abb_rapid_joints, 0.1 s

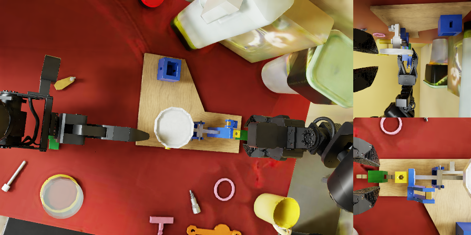R joints 68 -157 -42 -91 -52 28 41, 483 -146 71, -1 6 -100, 98 22 0, 38. L joints -57 57 -93 -74 125 41 -55, 405 118 119, 20 -98 0, 1 1 100, 23. Camera 366 336 868, 12 -35 -93, 28 -89 37
T_ROB_R: MoveAbsJ [67.8,-156.8,-42.2,-91.2,-52.4,27.7,41.2], vmax, fine, tool0;
T_ROB_R: g_MoveTo 38.3;
T_ROB_L: MoveAbsJ [-56.5,56.8,-93.0,-73.9,125.1,41.4,-54.9], vmax, fine, tool0;
T_ROB_L: g_MoveTo 23.1;

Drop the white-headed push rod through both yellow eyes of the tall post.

T_ROB_R: MoveAbsJ [66.9,-156.3,-42.3,-91.8,-52.5,27.9,41.7], vmax, fine, tool0;
T_ROB_R: g_MoveTo 39.3;
T_ROB_L: g_MoveTo 23.8;
